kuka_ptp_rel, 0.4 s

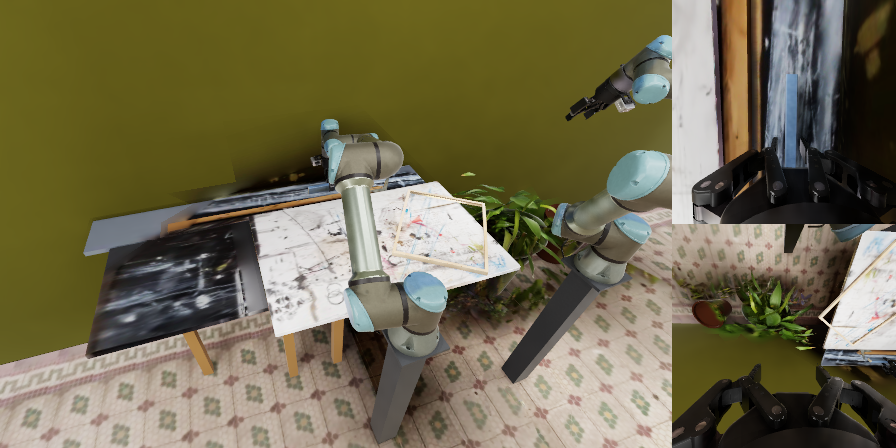R joints 45 -128 112 -96 -70 -39, 371 -444 421, 49 0 -87, 3 100 1, 87. L joints 78 -32 52 -109 -91 82, 833 350 -1, -1 0 -100, 100 -4 -1, 39. Camera -430 807 929, 70 -27 -66, -35 -94 1

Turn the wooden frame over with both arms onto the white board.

R: PTP_REL {A1 15.51, A2 6.18, A3 1.52, A4 1.35, A5 -10.07, A6 19.94}
R: GRIP(87.6)
L: PTP_REL {A1 -1.48, A2 -4.60, A3 -3.64, A4 10.00, A5 2.05, A6 -4.52}
L: GRIP(39.8)
